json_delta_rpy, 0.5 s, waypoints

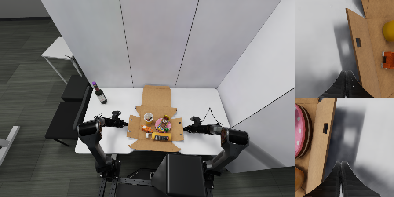R 281 -218 42, 28 58 -77, 15 -81 -56, 0. L 305 242 48, 23 -60 -77, -23 -80 55, 0. Camera -83 47 1022, 55 3 -84, 3 -100 -1

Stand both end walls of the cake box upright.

{"right": {"position": {"x": -8.7, "y": 5.3, "z": 0.4}, "rotation": {"roll": 4.1, "pitch": 0.3, "yaw": 1.3}}, "left": {"position": {"x": -11.0, "y": -6.6, "z": -3.1}, "rotation": {"roll": -4.4, "pitch": 1.3, "yaw": -1.4}}}
